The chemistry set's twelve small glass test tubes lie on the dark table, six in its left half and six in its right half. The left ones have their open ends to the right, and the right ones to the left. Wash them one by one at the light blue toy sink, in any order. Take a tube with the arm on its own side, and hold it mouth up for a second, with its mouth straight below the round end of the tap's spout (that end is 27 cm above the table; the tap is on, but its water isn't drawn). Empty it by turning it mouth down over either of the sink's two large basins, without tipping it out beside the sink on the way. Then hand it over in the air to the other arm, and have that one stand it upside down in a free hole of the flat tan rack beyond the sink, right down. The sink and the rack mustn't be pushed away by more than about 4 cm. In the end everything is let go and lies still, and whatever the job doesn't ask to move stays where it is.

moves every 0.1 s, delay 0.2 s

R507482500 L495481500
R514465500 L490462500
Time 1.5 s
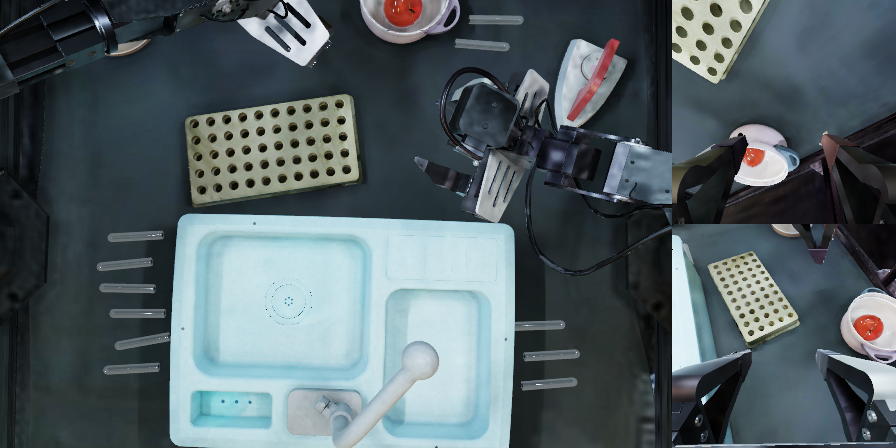C588 R525681280432567530463504407061 L490692315526595518430505571061

R502456500499496502471 L484442491501503498500
R488457501497493504471 L481430482503506496500
R471461501496489507483 L475438465504511494465
R461462501496486511500 L470452449504516494465
R454460505498486515500 L465467438504520494478
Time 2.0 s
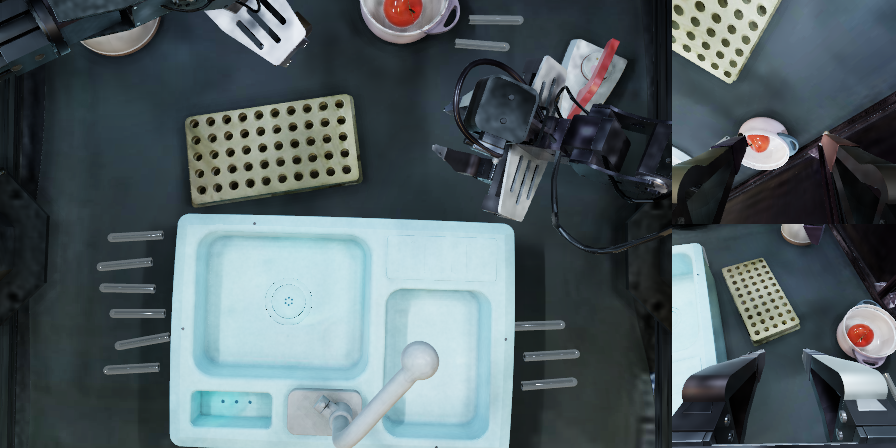C588 R525669278430568522474505404033 L482674309527595517435505576047

R451456508499487518500 L460477435504521495500
R460459510500491517500 L455486437504521494500
R470465510500494515500 L452495438504521494500
R483477508499498509500 L449505442504521494500
R492485506499500505500 L448513444504522494500
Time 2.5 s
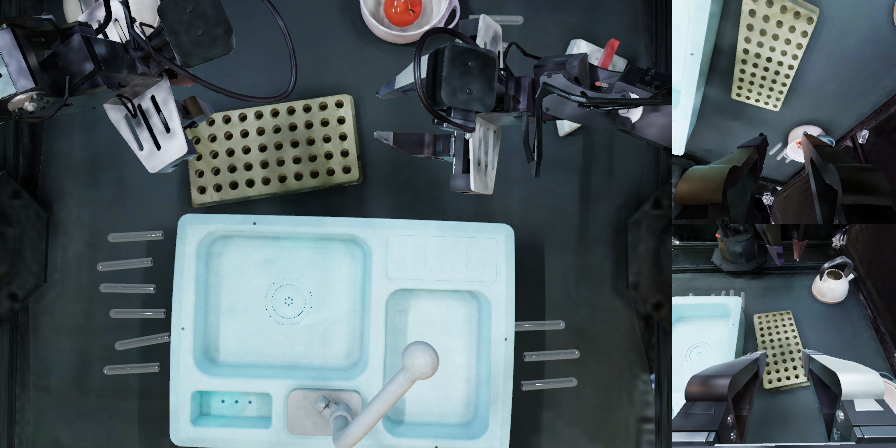C588 R508655280415553507494503400032 L463664281539591512463503593025

R497490503500501503500 L454526453504519493500
R498491503 L460536459504517493500
R498492503 L473551469503512493500
R498492503 L483561476503509493500
R498492503 L491563483502505492500
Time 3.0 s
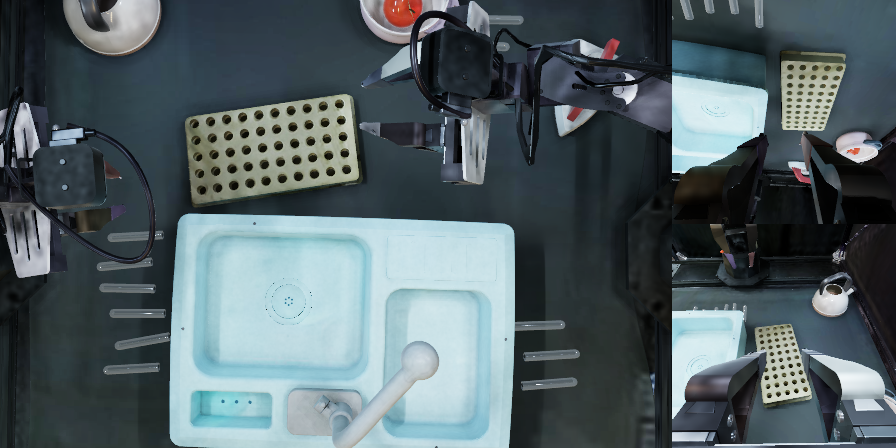C588 R507654281414550506494502400032 L443675260552585506491499600025

R499492502 L494562486501502492500
R498492503 L494549489500501494500
R499492502 L493538490499502495500
R499492502 L495523495
R499492502 L498512498
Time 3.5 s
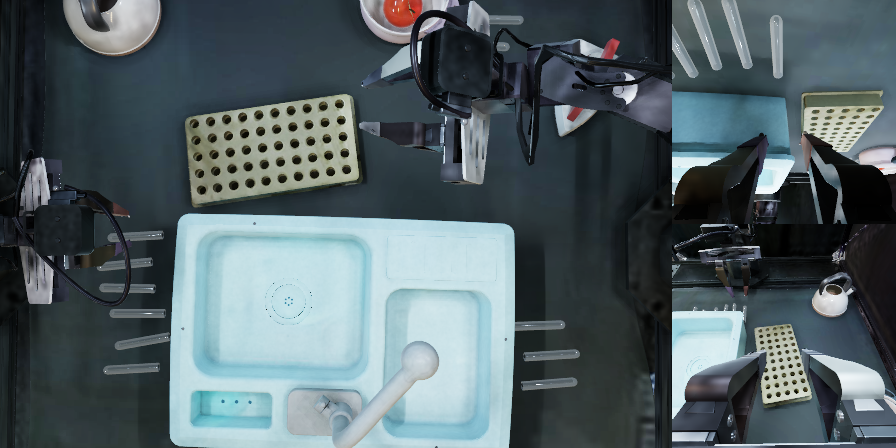C588 R507654281414550506494502400032 L440698253563578504496498600025

R499492502 L499506499
R499492502 L498505500
R498492503 L499505500
R498493501 L499504500
R500495501 L499505500
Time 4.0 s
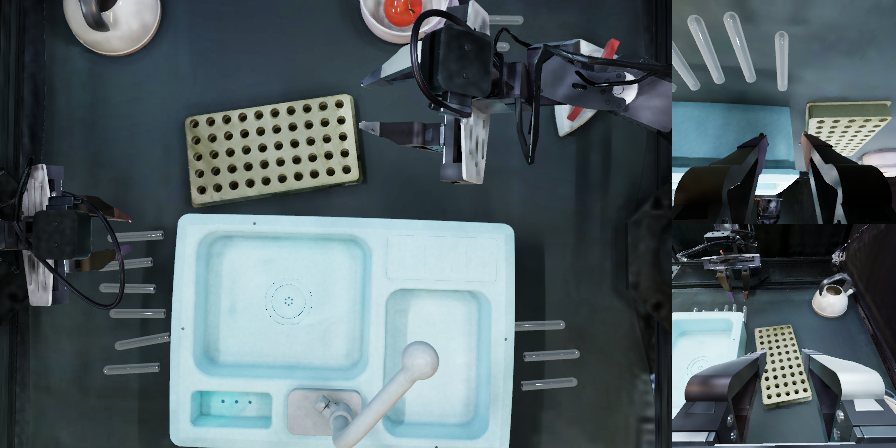C588 R506653281413550506494502400032 L439700253564577503496499600025

R500496501 L499505500
R500496501 L499505500
R500497501 L499504500
R500497501 L499504500
R500497501 L499504500
R500496501 L499504500
R500497501 L499504500
R500497501 L499504500
R500497501 L499504500
R500497501 L499504500
R500497501 L499504500
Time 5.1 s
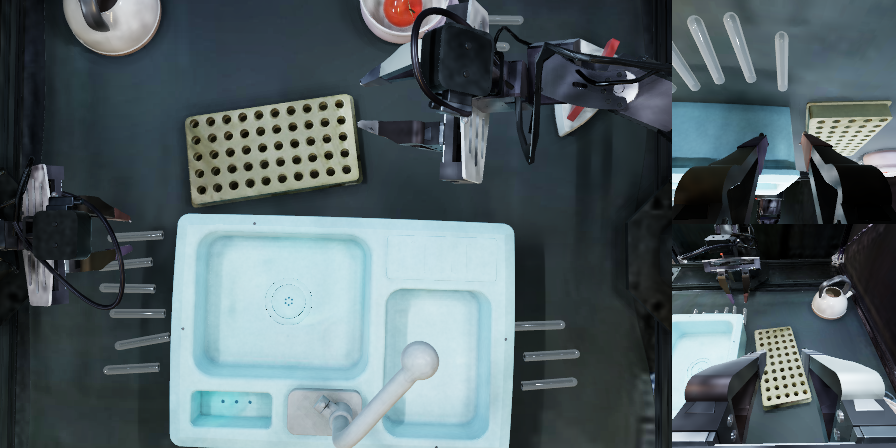C588 R506652281413549506494502400032 L439700253564576503496499600025

R500497501 L499504500
R500497501 L499504500
R500497501 L499504500
R500497501 L499504500
R500498500 L499504500
L499504500
L499504500
L499504500
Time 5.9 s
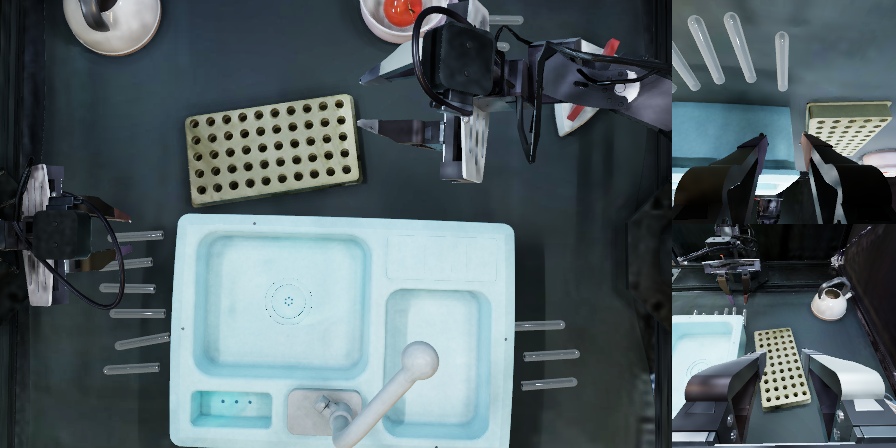C588 R506652281413549507494502400032 L439700253564576503496499600025

L496511500500500511505
L493519500499500520505
L494524500499500525500
L494526500499500527500
L499527501499500520500
L504528501499500512500
L507521501499499505500
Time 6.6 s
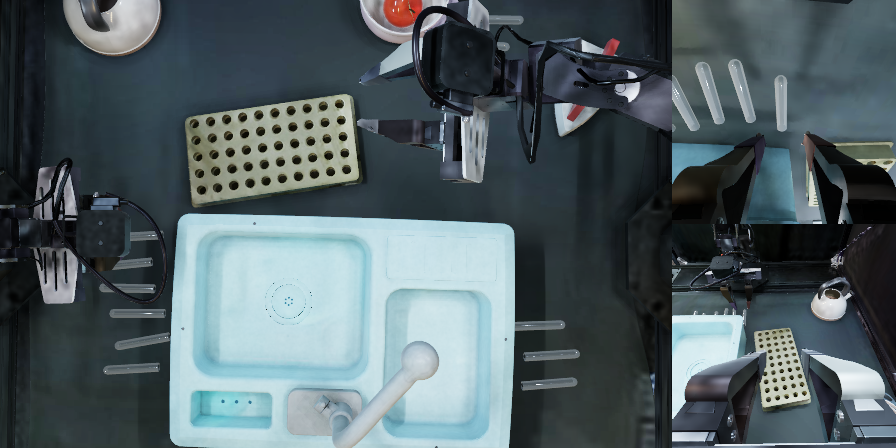C588 R506652281413549507494502400032 L435710253536593502497499600030

L508515501
L506508501
L504504501
L502502501
L502501501
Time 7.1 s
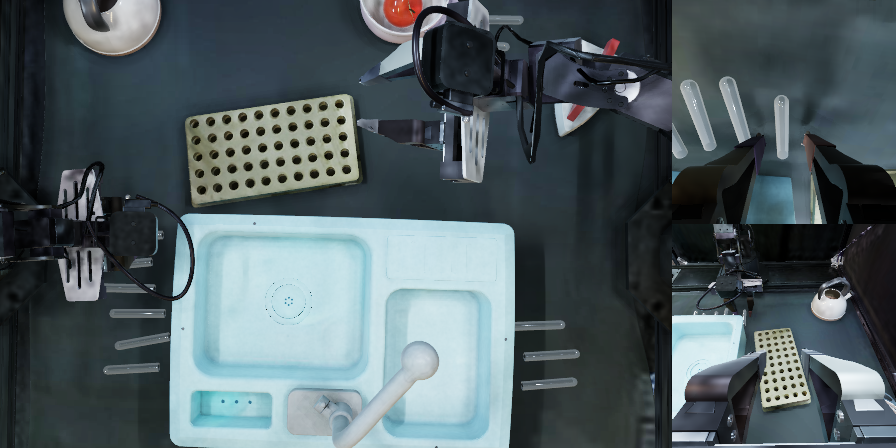C588 R506652281413549507494502400032 L437717253532595502497499600030

L502501501
L502501501
L502501501
L502501501
L501501501
L502501501
L502501501
L502501501
L502501501
L502501501
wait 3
L501501500
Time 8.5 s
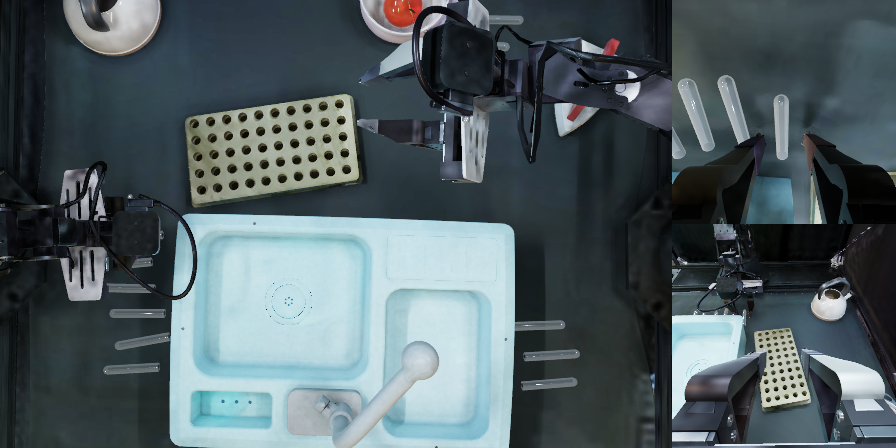C588 R506652281413549507494502400032 L437717253532595502496500600030

L501502500
L501502500
L501502500
L501503500
L501503500
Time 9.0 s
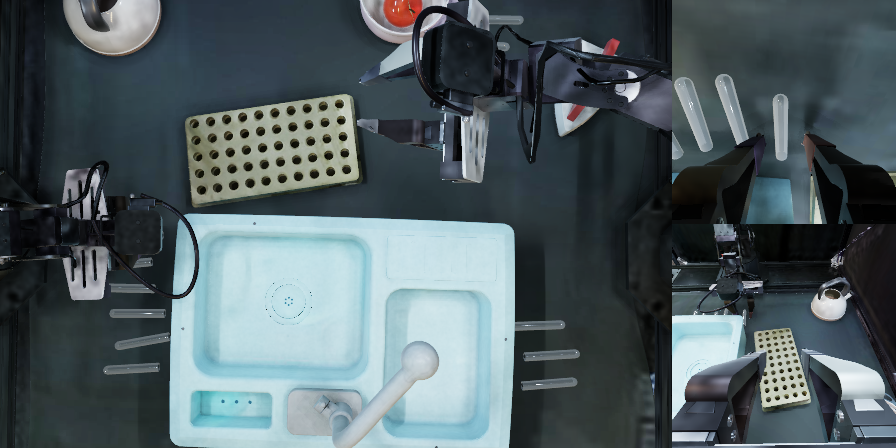C588 R506652281413549507494502400032 L438718253532595502496500600030

L501503500
L500503500
L500503500
L501503500
L500503500
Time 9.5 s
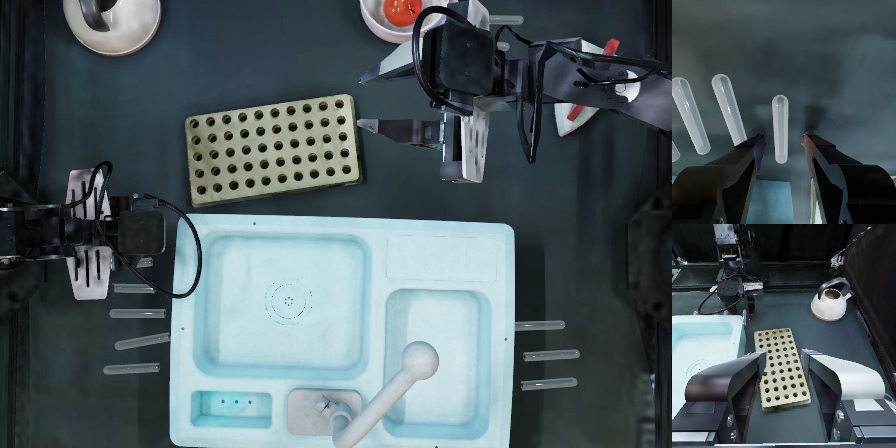C588 R506652281413549507494502400032 L438719253532595502496500600030

L500500500
L500500500
hold
hold
hold
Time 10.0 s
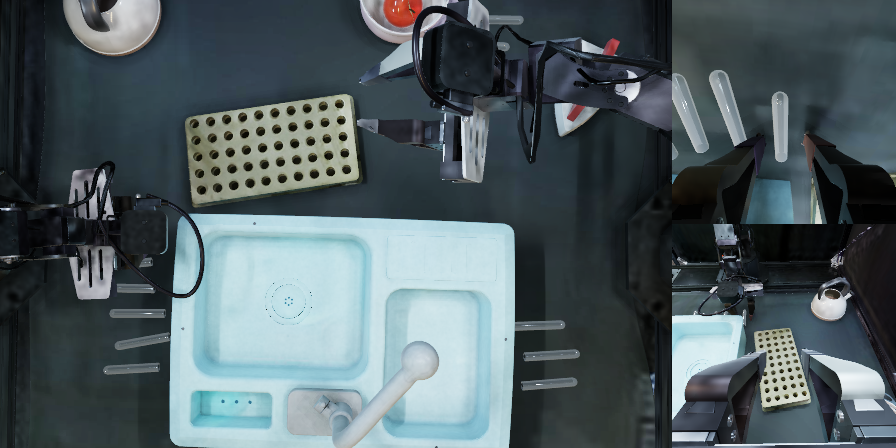C588 R506652281413549507494502400032 L439719253532595502496499600030

L499501499
L500502499
L500501498500500500470
L500501498500501500470
L499501498500501501484
L498501498500501501492
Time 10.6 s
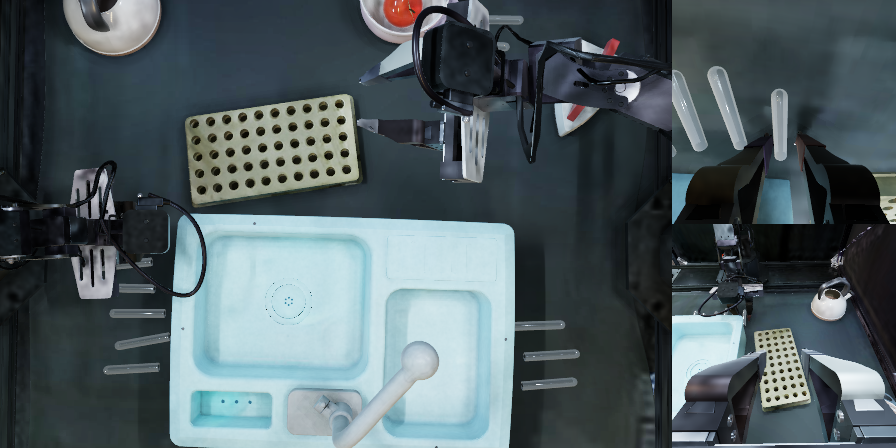C588 R506652281413549507494502400032 L439719253533595502496499600009

L499501498500501500492
L498501499500500500492
L498501498
L498501498
L498502498
L498501498
